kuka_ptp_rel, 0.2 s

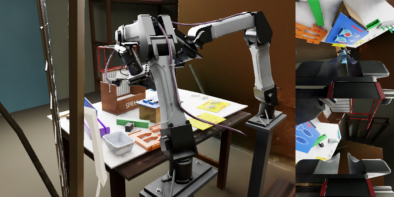R joints 60 108 94 -43 65 -35, 340 -44 250, 90 -24 -36, 34 -12 93, 28. L joints -21 118 109 -76 26 -62, 333 70 163, -8 -45 -89, 65 -70 29, 20. Camera -345 777 427, 68 -67 -31, -71 -71 -1

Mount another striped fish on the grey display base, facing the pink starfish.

R: PTP_REL {A1 6.35, A2 2.16, A3 -0.61, A4 -0.84, A5 -0.20, A6 -9.15}
R: GRIP(28.3)
L: PTP_REL {A1 -0.06, A2 0.01, A3 0.09, A4 0.22, A5 -0.35, A6 -0.43}
L: GRIP(8.5)
